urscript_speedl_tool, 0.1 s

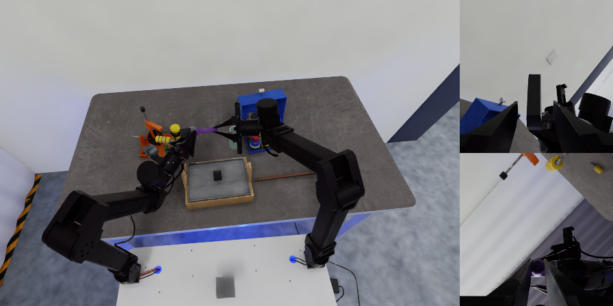R -49 631 511, -98 16 7, 6 69 -73, 13. L -125 608 475, 54 -30 79, 50 -64 -58, 33. Camera 881, 0 83 55, 100 1 0

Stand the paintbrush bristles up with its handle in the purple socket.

speedl(in_tool([0.000, 0.000, 0.000, 0.00, 0.00, 0.00]), a=5) # right
rq_move(255) # right
speedl(in_tool([0.006, -0.003, 0.025, 0.00, 0.00, 0.00]), a=5) # left
rq_move(168) # left
